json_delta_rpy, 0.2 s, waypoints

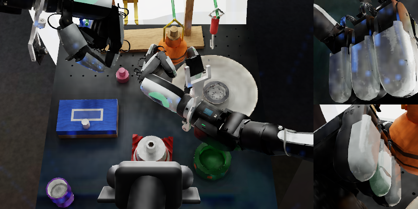R 555 -28 105, 98 -12 -17, -12 -99 0, 62, tips 20 111 78, 23 26 87, 22 75 6, 41 72 -3, 58 70 -12. L 410 92 260, -83 -52 -20, 56 -80 -22, 0, tips 29 -84 73, 29 -62 78, 13 -78 8, 31 -76 -3, 47 -74 -13. Camera 3 0 859, 48 1 -87, 0 -100 -1

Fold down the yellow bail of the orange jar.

{"right": {"position": {"x": -7.2, "y": -2.5, "z": 2.6}, "rotation": {"roll": 0.3, "pitch": -0.3, "yaw": 0.0}, "grip": 0.48, "thumb": {"thumb_x": 0.0, "thumb_y": 0.1, "thumb_z": 0.0}, "middle": {"middle_x": 0.0, "middle_y": 0.0, "middle_z": 0.1}}, "left": {"rotation": {"roll": 0.1, "pitch": -0.1, "yaw": -0.1}, "middle": {"middle_x": 0.1, "middle_y": 0.0, "middle_z": 0.1}}}
